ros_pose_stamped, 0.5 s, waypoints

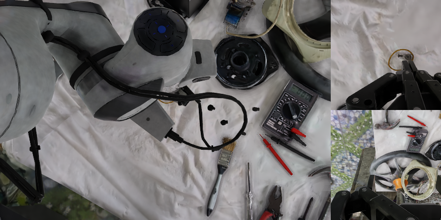R 345 -333 386, 44 0 -90, -1 100 0, 88. L 438 54 54, 2 0 -100, 18 98 0, 4. Camera 250 -46 886, 18 9 -98, 46 -89 0
right_pose: {position: {x: 0.3450, y: -0.3331, z: 0.3857}, orientation: {x: -0.003, y: 0.974, z: 0.000, w: 0.228}}
right_gripper: {position: 0.0884}
left_pose: {position: {x: 0.4379, y: 0.0535, z: 0.0544}, orientation: {x: 0.092, y: 0.996, z: 0.000, w: 0.012}}
left_gripper: {position: 0.0038}

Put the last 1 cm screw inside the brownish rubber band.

left_pose: {position: {x: 0.4516, y: 0.0357, z: 0.0310}, orientation: {x: 0.086, y: 0.996, z: 0.002, w: -0.005}}
left_gripper: {position: 0.0000}
